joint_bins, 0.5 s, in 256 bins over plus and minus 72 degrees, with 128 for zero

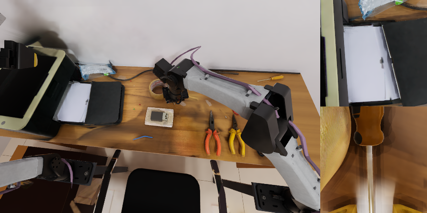R joints 50 150 133 -64 6 34, 355 5 13, 19 6 -98, 28 -96 0, 24. L joints 12 77 98 -82 5 12, 277 443 319, 48 1 -87, -2 -100 -3, 94. Camera 54 4 559, 42 10 -90, 11 -99 -6

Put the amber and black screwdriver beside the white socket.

128 126 126 128 128 127 0 128 128 128 128 128 128 255
